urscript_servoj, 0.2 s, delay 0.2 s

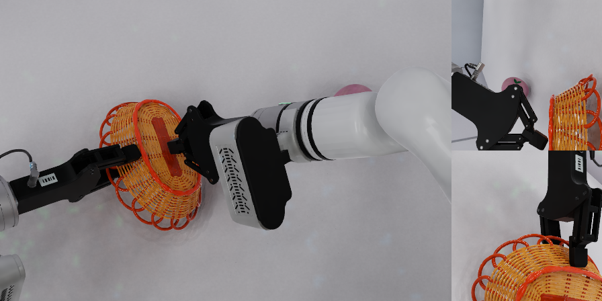R joints 53 125 -98 -37 -107 -52 57, 387 103 84, 13 71 -69, 76 38 53, 0. L joints -4 -105 99 46 56 59 33, 361 160 81, 56 -73 -39, -17 36 -92, 31. Camera 105 10 781, 38 5 -93, 12 -99 0
servoj([0.9265, 2.1754, -1.7037, -0.6504, -1.8603, -0.9011, 1.0016]) # right
rq_move(255) # right
servoj([-0.0759, -1.8319, 1.7296, 0.8002, 0.9713, 1.0244, 0.5830]) # left
rq_move(129) # left

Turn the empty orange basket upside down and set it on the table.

servoj([0.9538, 2.2024, -1.8118, -0.5785, -1.7670, -0.7940, 0.9796]) # right
servoj([-0.1290, -1.8344, 1.7099, 0.6216, 0.9664, 1.0769, 0.6792]) # left
rq_move(0) # left
